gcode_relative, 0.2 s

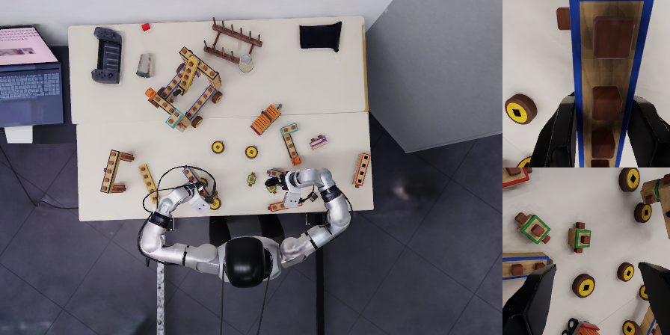R 232 -108 176, -10 59 -80, 14 81 57, 63. L 244 169 89, 10 -28 -95, -55 79 -29, 31. Camera 240 -24 1505, 5 -1 -100, -9 -100 0

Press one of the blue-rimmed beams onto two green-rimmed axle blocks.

T1 G91 G1 X-0.1 Y0.2 Z-0.3 A0.0 B0.0 C0.0 S63.4
T2 G91 G1 X1.0 Y-50.3 Z-0.8 A-3.3 B3.5 C6.2 S0.0
